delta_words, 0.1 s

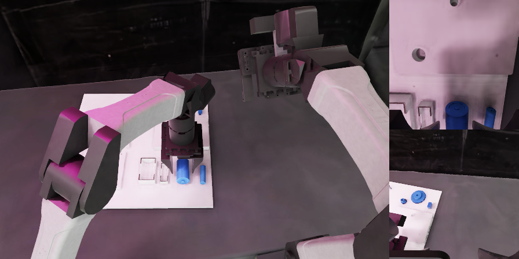R 150 485 503, -16 66 73, 98 0 22, 73. L -26 674 424, -2 99 11, 100 1 3, 48. Camera 706, 1 77 63, 100 -1 0

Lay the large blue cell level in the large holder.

R tipaway 0 L right 0 tipaway 0 close 1
